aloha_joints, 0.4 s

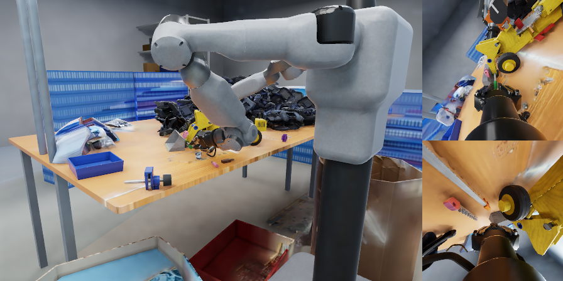R joints 22 78 -93 33 -76 8 56, 693 74 44, 15 87 -48, -88 33 34, 0. L joints 153 50 -71 -117 -63 12 -71, 537 135 25, 93 -13 -33, -35 -56 -75, 13. Camera -249 853 295, 67 -71 -23, -73 -68 0
[2.677, 0.866, -1.243, -2.049, -1.104, 0.214, -1.242, 0.15, 0.380, 1.360, -1.623, 0.569, -1.334, 0.137, 0.972, 0.00]

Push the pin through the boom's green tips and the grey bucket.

[2.677, 0.886, -1.251, -2.021, -1.112, 0.202, -1.231, 0.00, 0.380, 1.360, -1.623, 0.569, -1.333, 0.137, 0.971, 0.00]
